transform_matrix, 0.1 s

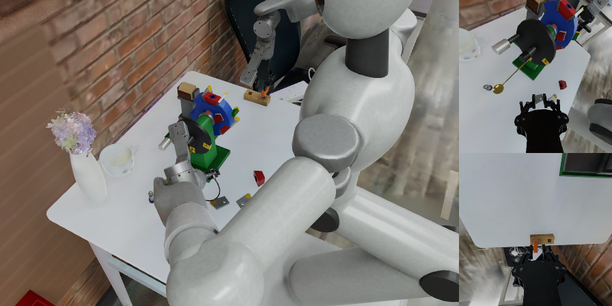R 365 -339 108, 5 -7 -100, 100 6 5, 25. L 318 130 131, 23 -64 -73, -73 -61 31, 20. Camera -76 710 983, 32 -60 -73, -88 -47 0
right matrix: -0.055 0.997 0.054 0.365 0.996 0.059 -0.072 -0.339 -0.075 0.050 -0.996 0.108; gripper: 0.025
left matrix: 0.649 -0.726 0.228 0.318 -0.463 -0.614 -0.639 0.130 0.604 0.309 -0.735 0.131; gripper: 0.020

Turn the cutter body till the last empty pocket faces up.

right matrix: -0.081 0.992 0.100 0.367 0.994 0.073 0.083 -0.316 0.075 0.106 -0.992 0.128
left matrix: 0.730 -0.667 0.150 0.324 -0.394 -0.589 -0.706 0.116 0.559 0.456 -0.692 0.117; gripper: 0.019
